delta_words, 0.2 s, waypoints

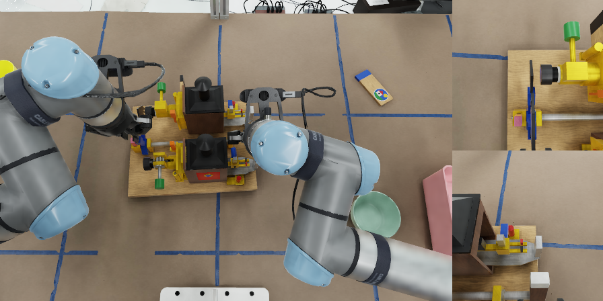R 75 656 286, -1 88 47, 100 -1 5, 37. L -214 614 267, -1 99 13, 100 0 6, 22. Camera 796, 1 94 35, 100 -1 0

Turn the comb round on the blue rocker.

R up 1 tipaway 0 open 1 L left 2 down 30 away 12 cw 1 close 1
